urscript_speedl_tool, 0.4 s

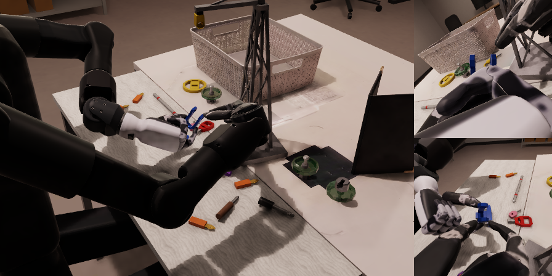R -4 562 893, -80 39 45, 55 17 82, 17, tips 6 97 169, 8 138 178, -12 101 122, -23 102 121, -37 101 123. L -49 600 907, 55 17 82, 68 48 -55, 31, tips 29 107 163, 31 161 168, 30 111 106, 50 114 101, 65 118 97. Camera 683, -1 58 82, 100 1 0

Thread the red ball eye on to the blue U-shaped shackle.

speedl(in_tool([0.001, 0.000, 0.001, -0.01, 0.01, 0.00]), a=5) # right
rq_move(212) # right
set_thumb([0.000, 0.000, 0.000]) # right
set_index([0.000, 0.000, 0.000]) # right
set_middle([0.000, 0.000, 0.000]) # right
set_ring([0.000, 0.000, 0.000]) # right
set_little([0.000, 0.000, 0.000]) # right
speedl(in_tool([-0.011, -0.023, 0.056, -0.22, -0.14, -0.45]), a=5) # left
rq_move(205) # left
set_thumb([0.000, 0.000, 0.000]) # left
set_index([0.000, 0.000, 0.000]) # left
set_middle([0.000, 0.000, 0.000]) # left
set_ring([0.000, 0.000, 0.000]) # left
set_little([0.000, 0.000, 0.000]) # left
